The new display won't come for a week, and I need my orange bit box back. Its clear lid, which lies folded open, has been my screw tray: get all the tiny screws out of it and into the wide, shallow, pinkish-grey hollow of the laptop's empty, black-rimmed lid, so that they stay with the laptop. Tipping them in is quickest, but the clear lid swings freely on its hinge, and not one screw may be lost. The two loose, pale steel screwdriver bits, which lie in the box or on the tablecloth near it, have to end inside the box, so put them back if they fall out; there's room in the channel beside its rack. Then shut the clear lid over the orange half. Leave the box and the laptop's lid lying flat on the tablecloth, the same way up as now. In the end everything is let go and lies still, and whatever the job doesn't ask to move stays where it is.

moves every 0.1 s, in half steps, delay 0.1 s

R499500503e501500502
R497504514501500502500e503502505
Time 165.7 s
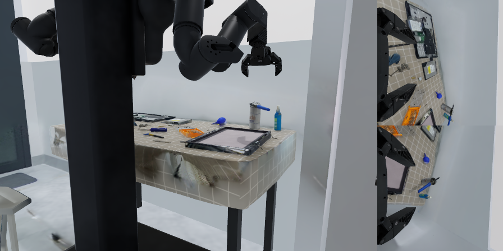C510 R581498529528557577595497468108e507488429 L427501600562557554566499425109e364465485

R493508527505498504500e508504509
R489512544506498506500e511506514
R486516555506498506500e515510521
R475518568508496509500e518510526
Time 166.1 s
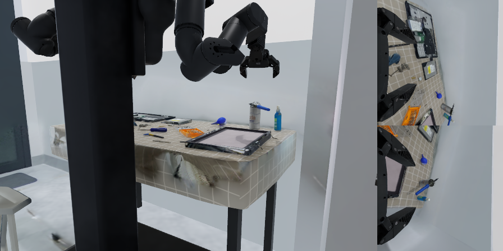C510 R579500535527555579595500468108e509489431 L427501600562557554567499425109e364465485

R472520577509496511500e522510529
R466522583509496511500e524510532
R457524588507496512500e526510536
R448526592504494514500e529510541
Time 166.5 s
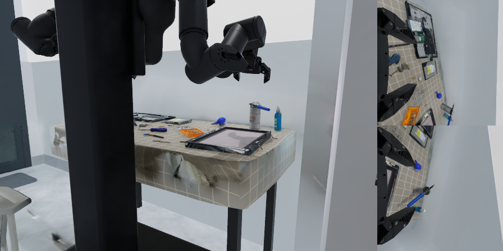C510 R573504551522552582595509469108e513491437 L427501600562557554567499425109e364465485

R441526593504494514500e531510544
R437530589502494515500e531508544
R429534584498494515500e532506546
R425536577492496514500e536504548
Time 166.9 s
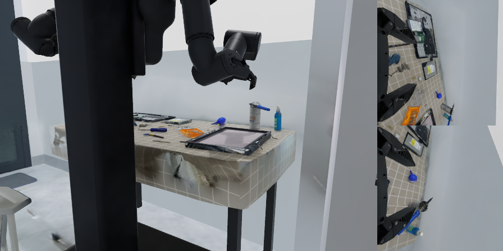C510 R560512570513554583594521472108e519493447 L427501600562557554567499425109e364465485

R422538568489496513500e535502547
R422542556487494510500e532500546
R424548545485494509500e531498544
R426552532479496508500e532494546
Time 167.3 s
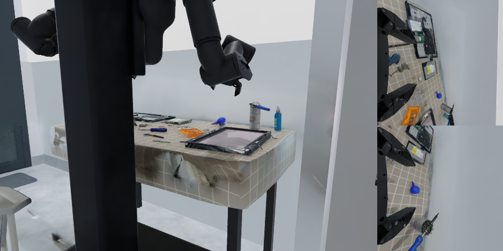C510 R546520581507561579592526472108e525493455 L427501600562557554567499425109e364465485

R432552519477496504500e532492546
R440552508475496501500e530492543
R449554493472496500500e529490541
R459552485471496499500e527488537
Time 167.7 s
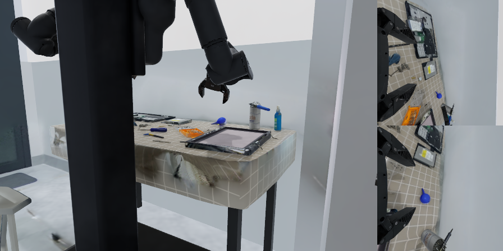C510 R531533583503576565592524468108e532491464 L427501600562557554567499425109e364465485

R471550478471496494500e528488535
R479546473472496491500e526488531
R486542469474498492500e521488527
R493536469476498491500e519488524
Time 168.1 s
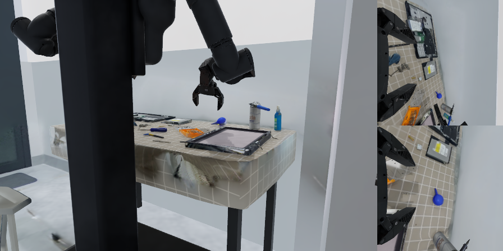C510 R526542577506588548593513466108e536489470 L427501600562557554567499425109e364465485

R499532468478498490500e517488520
R504524472482498492500e515490517
R506518475484498493500e513492513
R508512482489500493500e509494511
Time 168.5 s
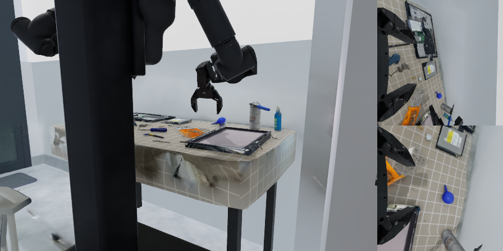C510 R526548570510593535594502465108e539488474 L427501600562557554567499425109e364465485

R504506491493500497500e506496506
R501504497e502498503
hold
hold
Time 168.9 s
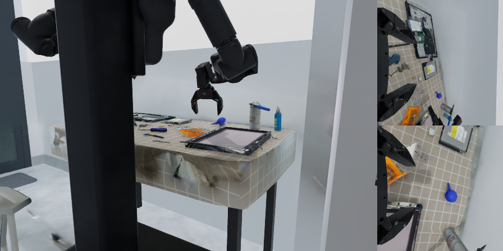C510 R527549569512594532594500465108e540487475 L427501600562557554567499425109e364465485

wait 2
R501508502500502500494
R502518503500504500494
R499524503500502500488
R496528498500500500488
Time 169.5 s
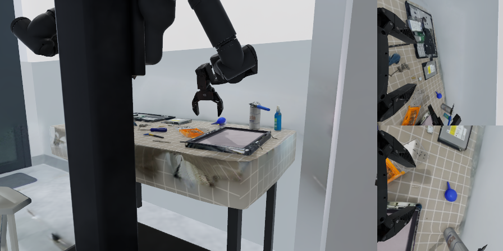C510 R527551570513594532593500464103e539487475 L427501600562557554567499425109e364465485

R498530497500500500488
R498530497498500501488
R498528497498500501488
R499526498500502500488
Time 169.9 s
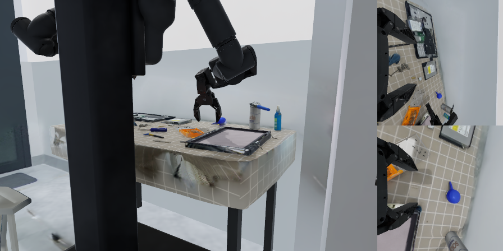C510 R527556570512594532593500464088e539487475 L427501600562557554567499425109e364465485

R497522499500502500488
R495522496498500501488
R496518498498500501488
R499516498500500500488
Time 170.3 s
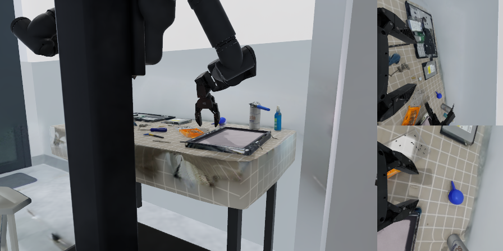C510 R527561570513594532593500464071e538488475 L427501600562557554567499425109e364465485

R497512499500500500488
R499508498500500500488
R499506498500500500488
R499504498500500500488
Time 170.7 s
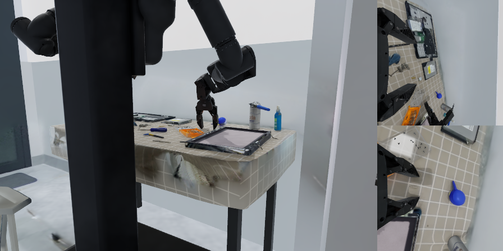C510 R527562570513594532593500464058e538488475 L427501600562557554567499425109e364465485

R499502498500500500488
R499502498500500500488
R499502498500500500488
R499500498500500500488
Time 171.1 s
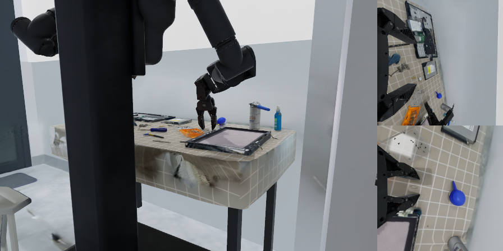C510 R527562570513594532593500464041e538488475 L427501600562557554567499425109e364465485

R499490498500500500488
R500480500500500500488
R501468502501500502488
R501458502501500502488
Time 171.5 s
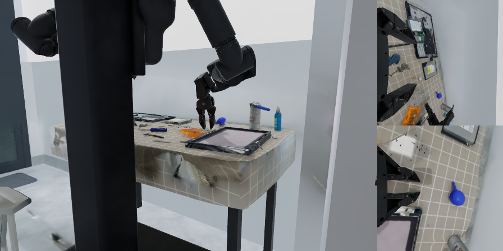C510 R526560569512594532593500464028e538488474 L427501600562557554567499425109e364465485

R502470503500500500488
R503488505500500500488
R502496503500500500490
R500496504502500499492
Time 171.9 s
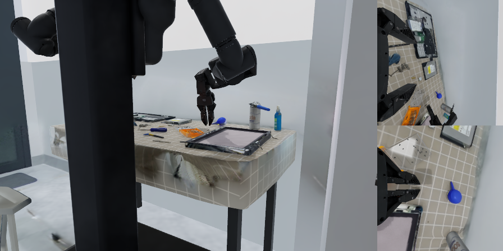C510 R527556569512594531593500464011e539488475 L427501600562557554567499425109e364465485

R499496503502500499494
R499498503501500502495
hold
hold
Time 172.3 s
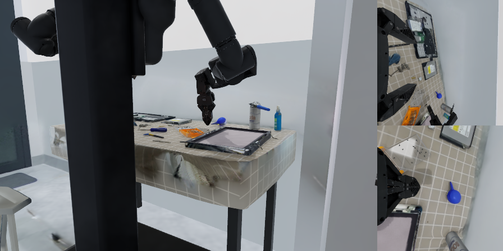C510 R527556570512594532593500464000e539488475 L427501600562557554567499425109e364465485

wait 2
R500500500492504502522
R500502500485508506522
R501502506484510507517
R504502507484510507506
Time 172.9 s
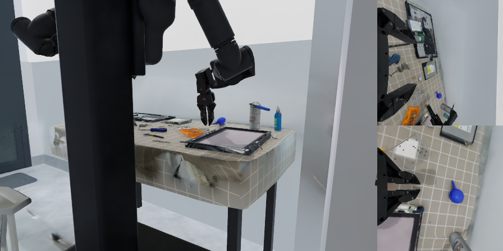C510 R527556569510597523592500460020e538487479 L427501600562557554567499425109e364465485

R501500506491506505500
R503498505e510492508
Re512494500
hold
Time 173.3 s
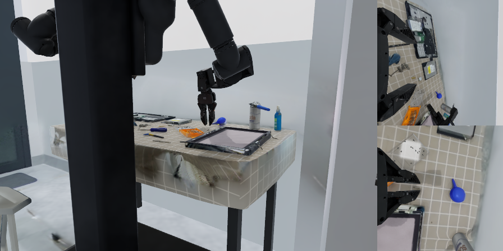C510 R527556570508598519590501457021e537486483 L427501600562557554567499425109e364465485

hold
hold
R498510501500502500495
R498520501500504500495
R501524497
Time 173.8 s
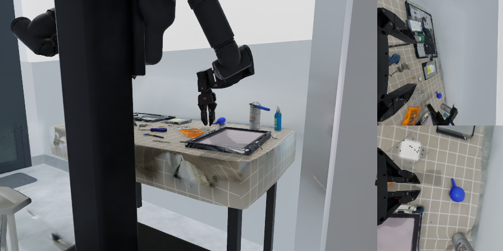C510 R527557570509598519590501456019e538486483 L427501600562557554567499425109e364465485

R498524497
R498520497e512494500
R498518497e514492501
R503512498499498498494
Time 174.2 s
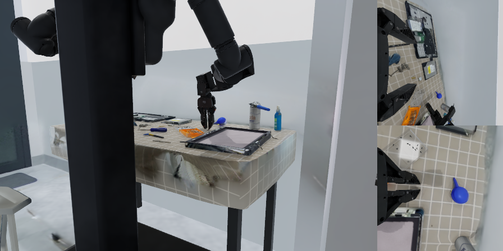C510 R526561570508598519590501456016e538486483 L427501600562557554567499425109e364465485

R503508498499500498494
R503506498501500497491
R502504499499500498494
R499502498500500500494
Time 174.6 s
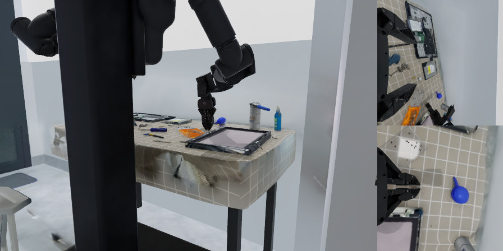C510 R527563570509598519590500456007e539485483 L427501600562557554567499425109e364465485

R501502497500500500495e512494500
R501502497e513492502
R502502496
hold
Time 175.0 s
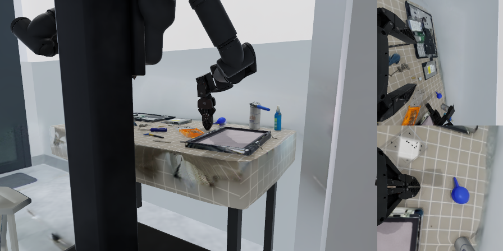C510 R527563570509598519590500456003e540485483 L427501600562557554567499425109e364465485

R502500499500500500504
R502490499
R500482500
R499466503
R500454504
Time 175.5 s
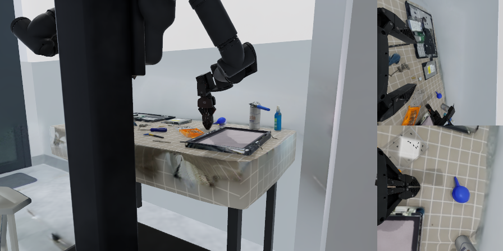C510 R527561569509598518590500456003e541484483 L427501600562557554567499425109e364465485

R501470506e516488504
R500488507e515490505
R502496503
R498496504
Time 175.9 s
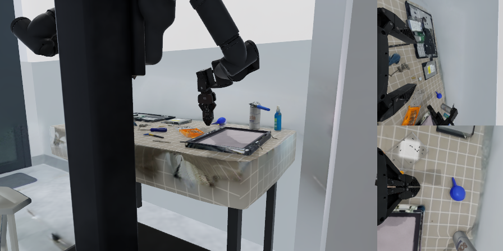C510 R527556569509598519590500456003e543483483 L427501600562557554567499425109e364465485

R499496503
R498496504
R499498503
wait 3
R491496493503492501500
R483492487505486501500
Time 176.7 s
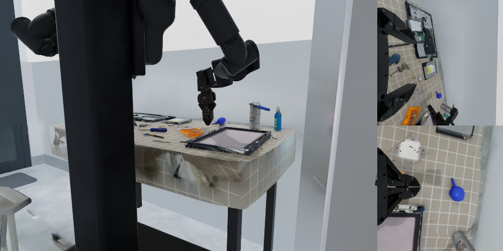C510 R527556570509598520590501457003e543483482 L427501600562557554567499425109e364465485

R471494475509476499500
R460496468513468499500
R453498465512466500500
R453500465512466500500
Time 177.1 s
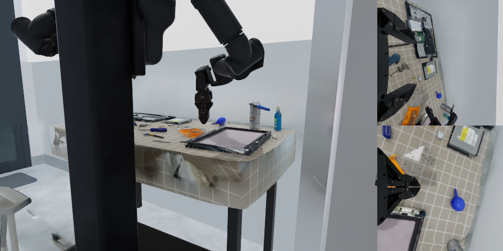C510 R519554565503595530597504477003e547482475 L427501600562557554567499425109e364465485

R452500466511466498500
R450502462508466498500
R446504465508466498500
R446504465508466498500
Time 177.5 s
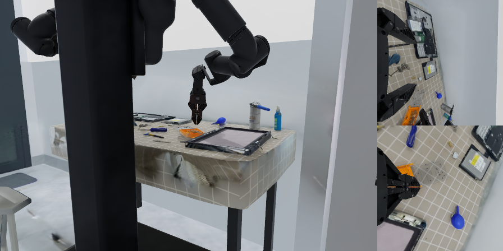C510 R509553560496593538600504502003e549481469 L427501600562557554567499425109e364465485

R444506461508466498500
R444506461507464496500
R455508464504472495500
R469508475502480496500
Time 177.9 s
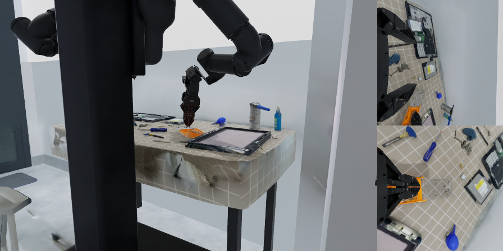C510 R498554553489591541597501525003e551480466 L427501600562557554567499425109e364465485

R486506488502490499500
R497502495
hold
hold
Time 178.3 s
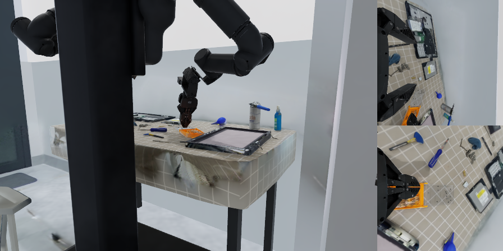C510 R496555551487590541596501529003e552480465 L427501600562557554567499425109e364465485

hold
R502508503499500498490
R501516506
R499512505500502500514
R498502501500502500514
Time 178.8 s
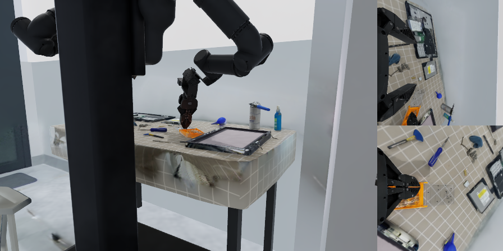C510 R497557552488591541596500529004e551480465 L427501600562557554567499425109e364465485

R498496478500500500511
R497494455
R498500443
R496506439
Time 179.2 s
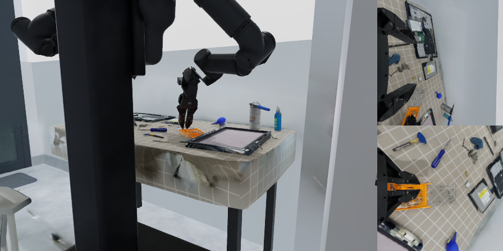C510 R497555545488590541596500529015e552479461 L427501600562557554567499425109e364465485

R498516457
R497524476
R498522492
R500520493
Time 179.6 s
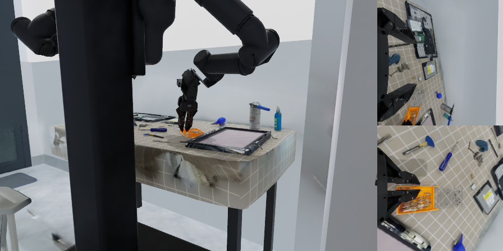C510 R496558541488590542596500529015e553477456 L427501600562557554567499425109e364465485

R501520490497500499493
R500500500500500500493
R500500500500500500494
R499496503
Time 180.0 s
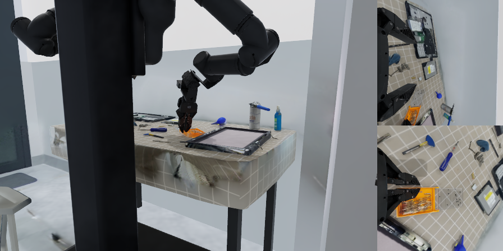C510 R496558541487590542596500529009e553477456 L427501600562557554567499425109e364465485

hold
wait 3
R503496501
R501492502
R504490500499498498512
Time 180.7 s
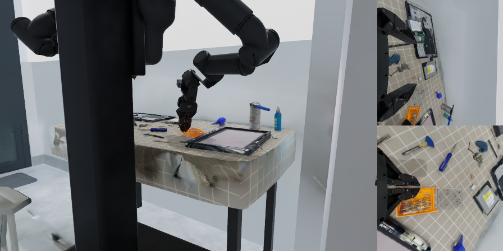C510 R496558541487590542596500529006e554477456 L427501600562557554567499425109e364465485

R510490497497496499512
R510494497497496499509
R511498498
hold
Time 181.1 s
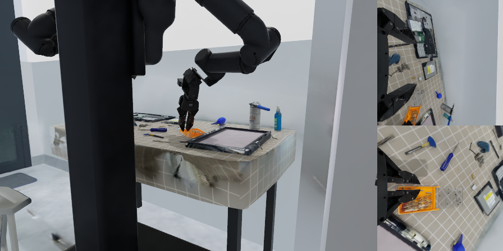C510 R497557540487591540595500531017e555476457 L427501600562557554567499425109e364465485

hold
hold
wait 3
R500506500
R500510500
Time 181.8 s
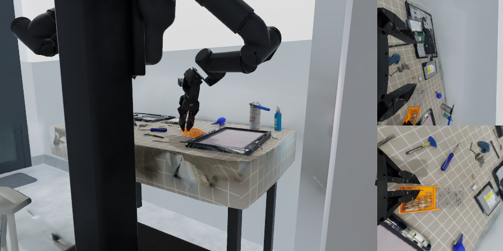C510 R498557540487591540595500531017e555476456 L427501600562557554567499425109e364465485

R499514498
R499514498
R500516496500500500495
R500500500500500500495
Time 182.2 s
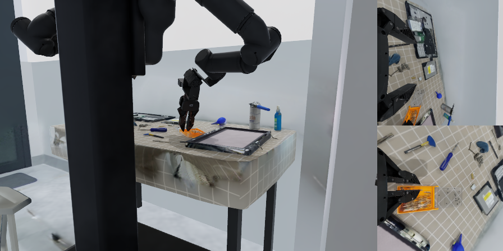C510 R498557541487590541595500531017e555476456 L427501600562557554567499425109e364465485

R500500500
hold
R502502503
hold
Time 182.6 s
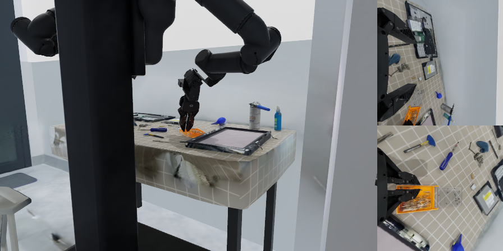C510 R498557541486590541595500532013e555476457 L427501600562557554567499425109e364465485

hold
R501500497500500500511
R499500494500500500511
R497500490500500500508
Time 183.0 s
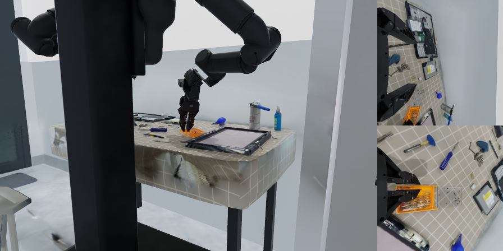C510 R498557541487590541595500532021e555476456 L427501600562557554567499425109e364465485

R496502489
R497506490
R497510495
R497510495
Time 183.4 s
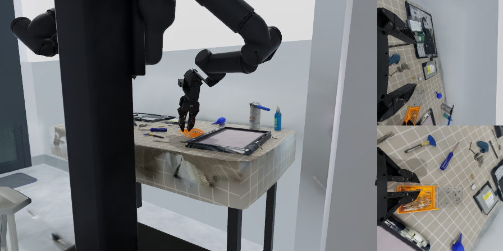C510 R498558540487590542595499531023e555476456 L427501600562557554567499425109e364465485

R497510495
R495510496
R496512493
R498514492
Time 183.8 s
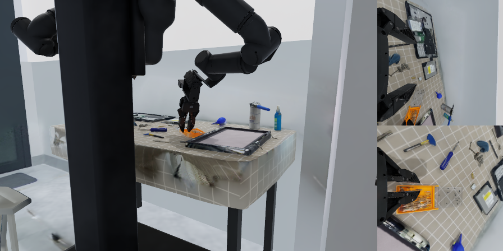C510 R498558541487589543595499531023e555476456 L427501600562557554567499425109e364465485

R498514489
R497514488
R499514487
R499514487
R499514487
R499514487
R499514487
R499514487
R499514487
R499514487
R499514487
R499514487
R499514487
R499514487
R499508491
R500502493
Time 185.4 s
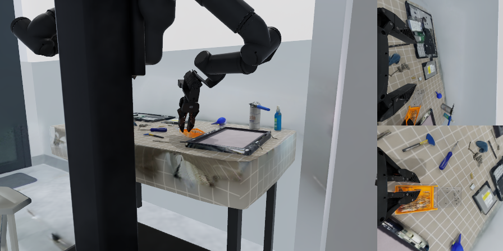C510 R497558542487589543595499531024e555476456 L427501600562557554567499425109e364465485

R499502491496500500486
R498502489497500499486
R498504489497500499489
R498504492
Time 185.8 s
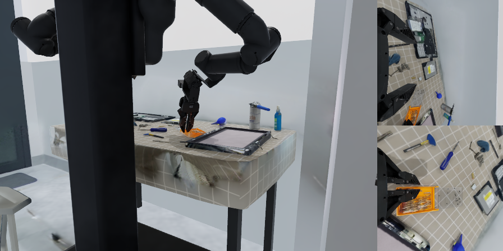C510 R498558541487590542595499531011e555476456 L427501600562557554567499425109e364465485

R498506492
R499508494
R497510495
R497510495
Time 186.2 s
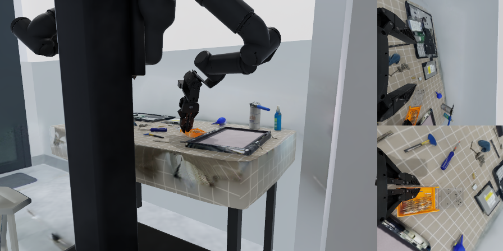C510 R498559540487590541595499531009e555476456 L427501600562557554567499425109e364465485

R498508497
R498508497
R498506497
R498504497
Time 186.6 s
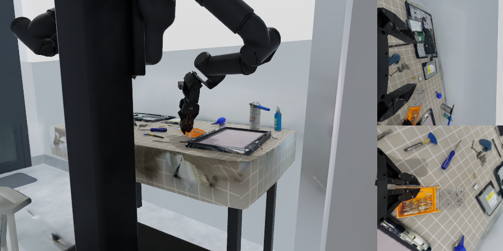C510 R498560540487590541595499531009e554476456 L427501600562557554567499425109e364465485

R498502497
R498502497
R496502498
hold
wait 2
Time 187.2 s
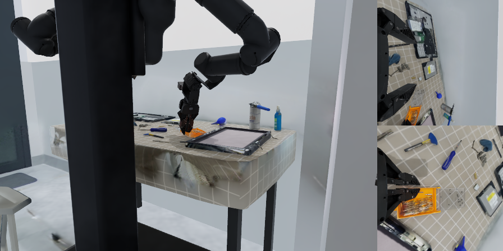C510 R497561540487590541595500531009e554476456 L427501600562557554567499425109e364465485

hold
R500500500
R502498499
R502498499500500500490
R503498501500500500490
R503500501500500500495
hold
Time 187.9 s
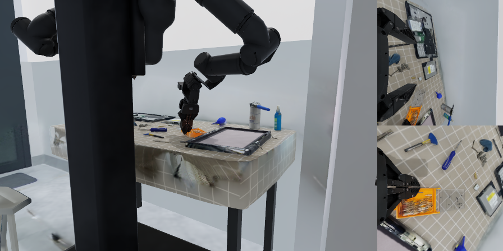C510 R497561540487590541595500531004e554476456 L427501600562557554567499425109e364465485

R503498501
hold
R503488501
R501478502
R501460506
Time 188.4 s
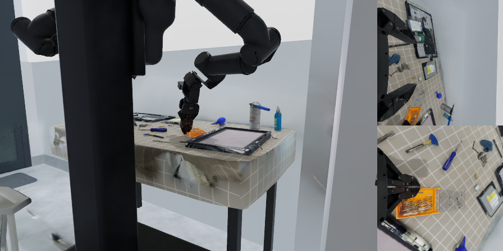C510 R497560539487591540595500531004e555476456 L427501600562557554567499425109e364465485

R502448508
R503464510
R503486510
R503496505
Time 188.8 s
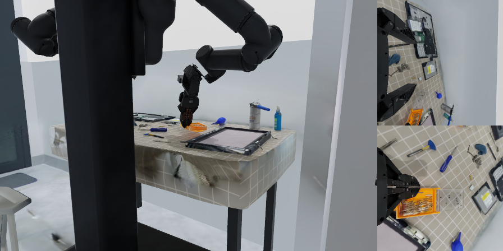C510 R497553539487591540595500531004e556475456 L427501600562557554567499425109e364465485

R502496503
R502496503
R502496503
R502498503
R502498503
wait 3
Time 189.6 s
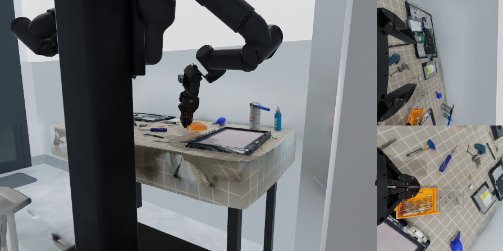C510 R498553540487590541595500531004e556475455 L427501600562557554567499425109e364465485

hold
R506484487500506500497
R514470473500512500497
R522480447498522501497
R530494429498530501497
R532504413497532502497
